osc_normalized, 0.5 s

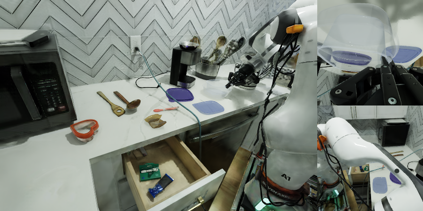R 342 -423 82, 41 64 -65, -88 48 -9, 5. Camera 137 527 468, 52 -67 -54, -77 -64 5

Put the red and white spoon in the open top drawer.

[0.002, -0.002, -0.001, -0.001, 0.000, 0.001, 0.35]
